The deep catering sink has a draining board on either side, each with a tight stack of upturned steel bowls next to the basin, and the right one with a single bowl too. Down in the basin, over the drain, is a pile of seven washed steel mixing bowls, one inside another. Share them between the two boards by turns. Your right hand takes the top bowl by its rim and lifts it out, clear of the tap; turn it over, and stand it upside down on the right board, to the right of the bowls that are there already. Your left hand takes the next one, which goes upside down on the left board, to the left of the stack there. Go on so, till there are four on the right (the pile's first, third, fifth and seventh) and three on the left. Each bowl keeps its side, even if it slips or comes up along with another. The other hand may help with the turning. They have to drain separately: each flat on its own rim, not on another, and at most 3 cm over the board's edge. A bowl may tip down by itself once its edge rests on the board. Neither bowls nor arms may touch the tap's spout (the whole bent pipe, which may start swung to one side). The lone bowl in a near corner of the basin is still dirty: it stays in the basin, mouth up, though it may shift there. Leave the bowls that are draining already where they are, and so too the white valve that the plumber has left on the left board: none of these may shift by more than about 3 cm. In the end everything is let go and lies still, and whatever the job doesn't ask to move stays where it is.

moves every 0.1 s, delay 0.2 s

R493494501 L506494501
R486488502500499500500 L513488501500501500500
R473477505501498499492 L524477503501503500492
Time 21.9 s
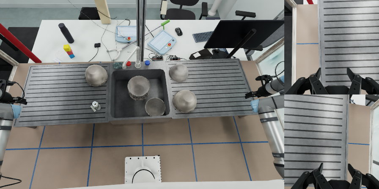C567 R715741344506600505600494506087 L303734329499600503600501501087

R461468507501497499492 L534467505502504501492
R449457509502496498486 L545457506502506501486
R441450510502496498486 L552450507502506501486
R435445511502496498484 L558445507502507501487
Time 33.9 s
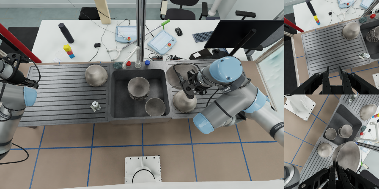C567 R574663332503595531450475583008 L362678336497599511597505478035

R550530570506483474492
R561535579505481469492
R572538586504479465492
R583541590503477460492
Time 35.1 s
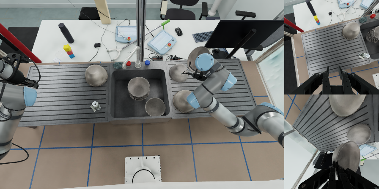C567 R619685382550571550417525549008 L362678336497599511597505478035

R591529539490488462492
R597528534488488460492
R600528528486489459492
R609528524483490456492
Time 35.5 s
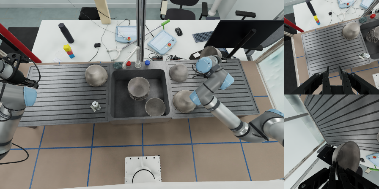C567 R642693395566554553425556536008 L362678336497599511597505478035

R613528518481491454492
R612526511480493454492
R606523504481495456492
R597519498482496459493
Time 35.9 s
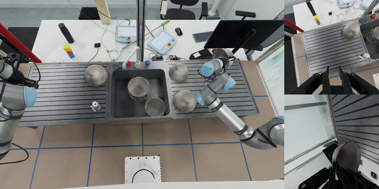C567 R666699402577535554447582522007 L362678336497599511597505478035

R586516493483498464493
R573513491485499469493
R559510490488500475493
R543507492491500482493
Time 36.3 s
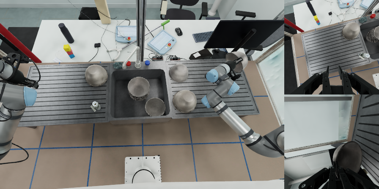C567 R690704403583515553478597507007 L362678336497599511597505478035

R528505494495500489493
R517503496497500493493
R510502497498500497493
R506501498
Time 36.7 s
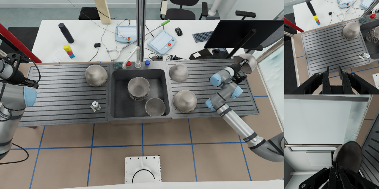C567 R701706401585505553495600499007 L362678336497599511597505478035

R504501499
R503501499
R502501499
R501501499
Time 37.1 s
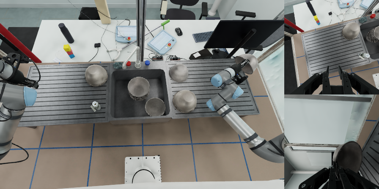C567 R702706401585504553497600498007 L362678336497599511597505478035

R501501500
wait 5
R498505500501500499493
R497510500502500498493
R496515499502500497493
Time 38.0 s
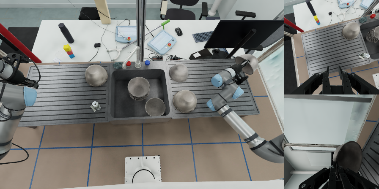C567 R703706400585504553497600498007 L362678336497599511597505478035

R495519499502500496493
R495521498502500496493
R495521498502500496493
R491519496
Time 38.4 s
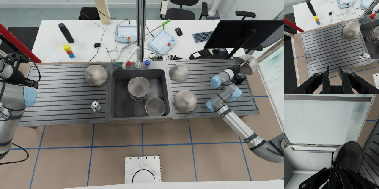C567 R703708400585502552498600499007 L362678336497599511597505478035

R488517494501500499493
R485515492
R484514491499500501493
R485511492497500505493
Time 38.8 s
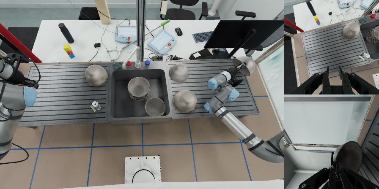C567 R701713399585498552501600501007 L362678336497599511597505478035

R487509492495500508493
R489508493493500511514
R490507494492500513509
R492506494491500515525
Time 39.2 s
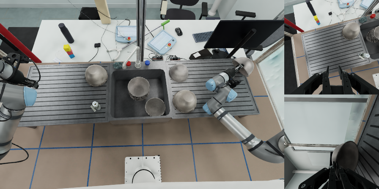C567 R698715398585500552499600500008 L362678336497599511597505478035

R492506495490500517525
R492509495490500517538
R492512495489499517532
R491515495490499517539
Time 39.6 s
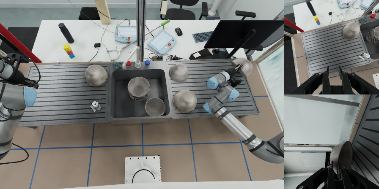C567 R696717396584516551486599492023 L362678336497599511597505478035

R491518494490499517533
R491519494491500516534
R490520494491500515527
R490520494491500514519
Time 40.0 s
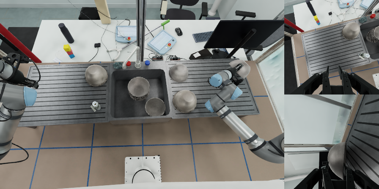C567 R694720395581530550474595484051 L362678336497599511597505478035

R489520494492500514513
R486516493492500514507
R484513491492500515500
R482505491492500514500
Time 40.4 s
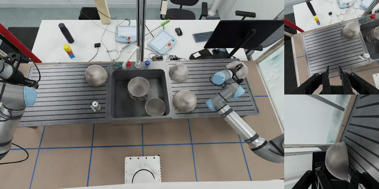C567 R692726394576545546461589476079 L362678336497599511597505478035

R482498490492500514500
R482490490495500512500
R482484489498500511500
R478475487502501511490
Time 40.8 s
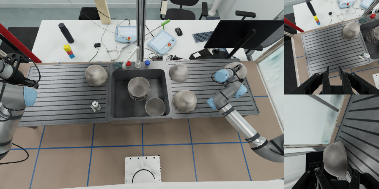C567 R688728391570557543451582471082 L362678336497599511597505478035

R475468485505501512490
R467459483508502514480
R460451481510503517480
R453446481511504519476
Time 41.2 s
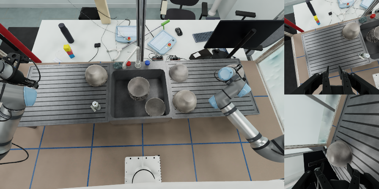C567 R683723389565563543443577471078 L362678336497599511597505478035

R448443481512504520479
R445443483512504520477
R443443485512504520480
R447450488511503518482
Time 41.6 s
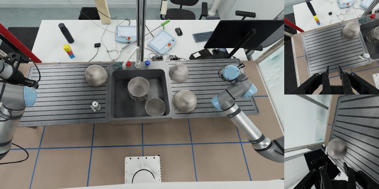C567 R673710384556569547432570479058 L362678336497599511597505478035

R452456491509503516485
R465469494507502512491
R477480496504502508494
R487488498502501504500
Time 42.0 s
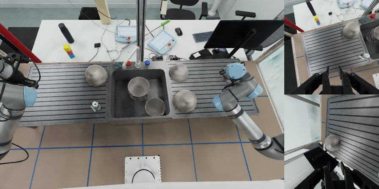C567 R661699381547572551422561487042 L362678336497599511597505478035

R494494499
R497497499
R498498499
hold
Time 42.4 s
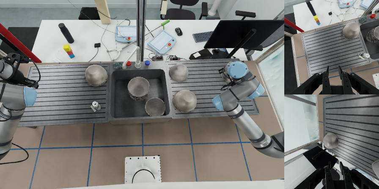C567 R656695381543573553418556490036 L362678336497599511597505478035

hold
hold
hold
hold
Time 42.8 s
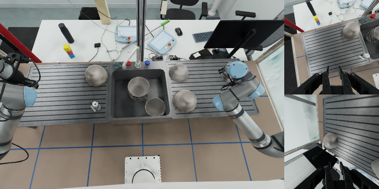C567 R655694380543573553418556490036 L362678336497599511597505478035

L503503503500502501500
L512512512500509504500
L527525526500520509500
L547542542500533514500
L571558556501546518500
L600574566503557520500
L586562553503547516500
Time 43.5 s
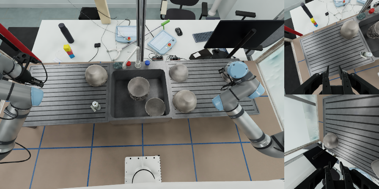C567 R655694380543573553418556490036 L367683342493599512593511464035

L610572552505553516500
L585554536504539511500
L615567535507547511500
L591551524505536507500
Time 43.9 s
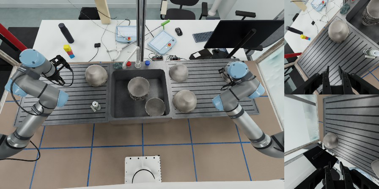C567 R655694380543573553418556490036 L388699356484597519567525430035

L626565520508545507500
L600550512506535505500
L634563504509543504500
L605548500507533503500
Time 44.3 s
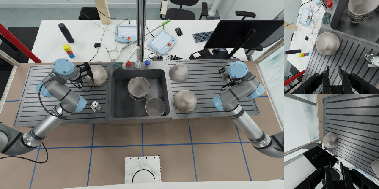C567 R655694380543573553418556490036 L409711363485595528541532415035

L635558488509540501500
L605543487507530500500
L629550474509535499500
L599537477507526498500
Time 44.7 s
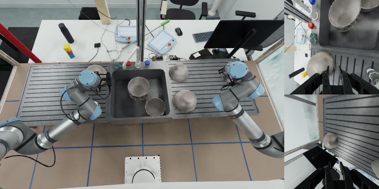C567 R655694380543573553418556490036 L441726365493592539508539408035

L616540465509530497500
L621539456509530495500
L597530463508524496500
L590526461507521496500
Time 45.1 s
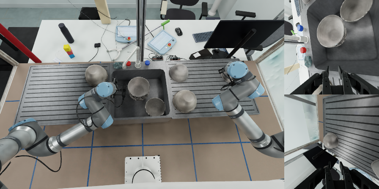C567 R655694380543573553418556490036 L468736360505589545485545412035

L569519467505516496500
L548513476504511497500
L530508484502507498500
L516505491501504499500
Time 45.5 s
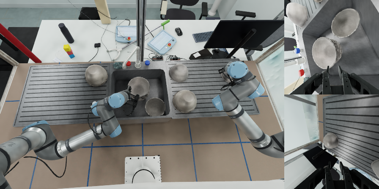C567 R655694380543573553418556490036 L491743351517586549471551419035

L508503495
L504502497
L503502498
L502501499
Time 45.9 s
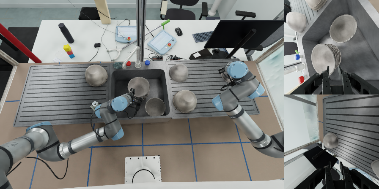C567 R655694380543573553418556490036 L496744348520585549468553421035

hold
hold
hold
hold
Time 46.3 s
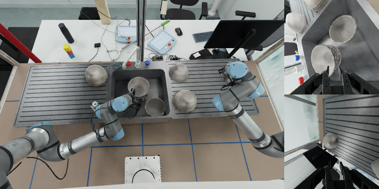C567 R655694380543573553418556490036 L497744348520585549468553422035

L501505502
L502509504
L504514506500499499500
L505516507
L506518508
L506519508
L505517508
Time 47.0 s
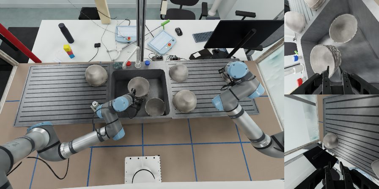C567 R655694380543573553418556490036 L497747349520585549468553421035

L504515507
L503511506500500499465
L502507504500500499465
L502505503500500499465
